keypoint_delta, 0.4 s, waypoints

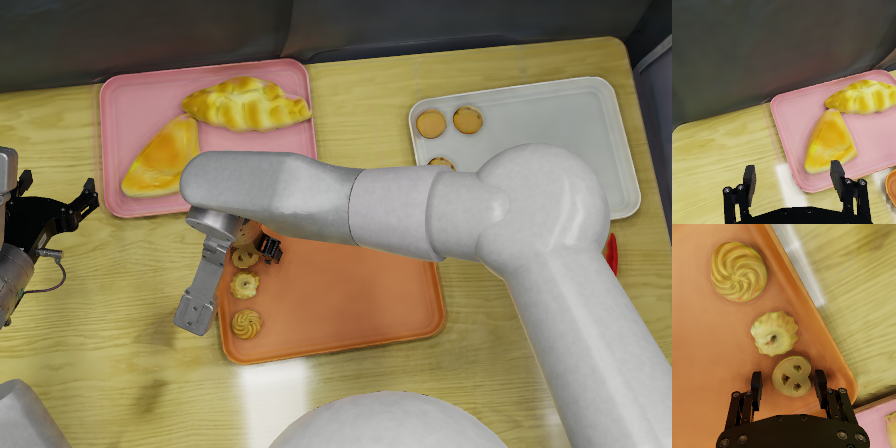R -119 1120 263, 0 100 0, -93 0 36, 50. L -335 957 301, 12 58 81, 99 -1 -14, 71. Camera 1140, 0 97 26, 100 0 0

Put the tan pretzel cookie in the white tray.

R499505500505500500497500502
